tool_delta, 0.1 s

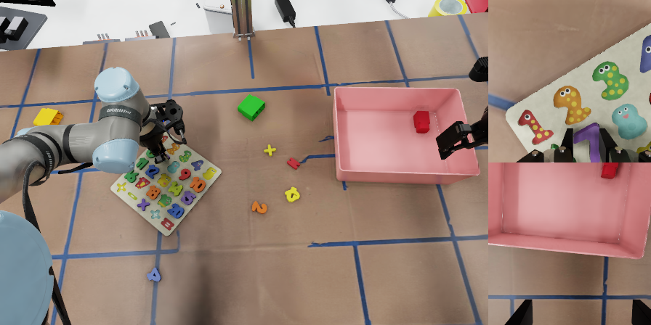R 380 557 254, 0 100 0, 100 0 4, 87. L -279 790 383, 0 100 0, 38 0 -93, 26. Camera 808, -6 91 41, 100 6 0

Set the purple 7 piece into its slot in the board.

R500500500500500500501 L500500497500500500515
